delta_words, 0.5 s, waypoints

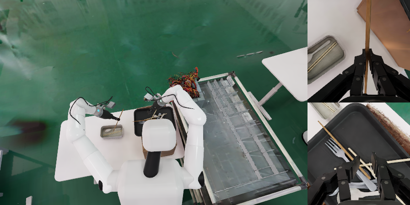R -52 1169 644, -40 90 19, 58 9 81, 21. L -315 1244 603, 39 90 20, 84 -27 -47, 5. Camera 1581, -1 85 52, 100 2 0

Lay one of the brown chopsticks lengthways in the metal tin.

R right 43 down 21 near 8 tipaway 11 ccw 26 tipright 19 close 1 L left 85 down 135 away 9 tipaway 6 cw 25 tipleft 22 close 5
